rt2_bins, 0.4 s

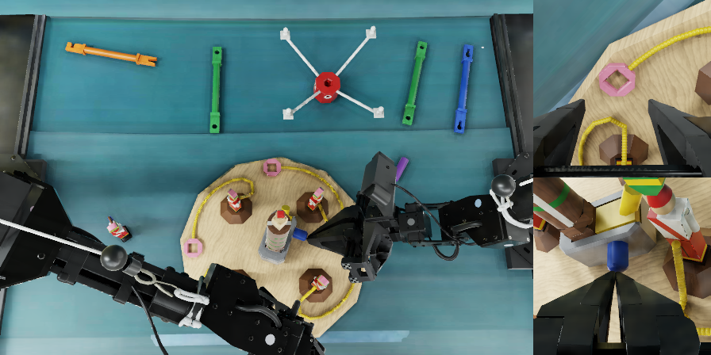R -45 -69 41, -1 86 -51, 81 -30 -50, 0. L -186 -9 53, 1 0 -100, 70 71 1, 46. Camera -160 12 775, 28 -1 -96, 0 -100 1

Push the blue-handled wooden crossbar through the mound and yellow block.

0 128 128 128 127 128 128 255 128 127 117 128 129 128 86
